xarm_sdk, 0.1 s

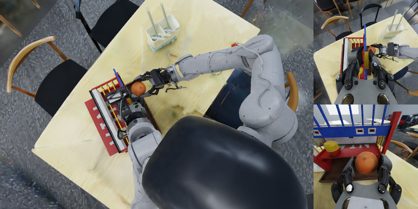R 407 -146 140, 50 86 -2, 86 -50 0, 68. L 381 -78 338, 71 -40 -58, -45 -89 5, 14. Camera 196 -3 1179, 10 -13 -99, -80 -60 0
right.set_servo_cartesian([407.0, -146.4, 140.3, 179.1, -88.6, 60.8])
right.set_gripper_position(481)
left.set_servo_cartesian([381.1, -78.2, 338.5, 175.1, -54.6, -23.0])
left.set_gripper_position(96)

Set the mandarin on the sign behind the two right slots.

right.set_servo_cartesian([412.7, -135.4, 141.2, 179.7, -88.9, 60.1])
right.set_gripper_position(445)
left.set_servo_cartesian([380.8, -78.5, 338.4, 175.2, -54.6, -23.1])
left.set_gripper_position(36)
